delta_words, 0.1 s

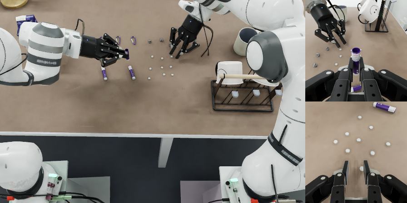R 102 971 644, -48 68 -56, -74 4 68, 29. L -93 862 569, 91 41 4, 5 0 -100, 12. Camera 998, 1 91 40, 100 -1 0

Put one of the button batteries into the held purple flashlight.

R left 9 down 3 away 5 tipleft 2 close 1 L down 2 away 1 tipaway 0 close 12
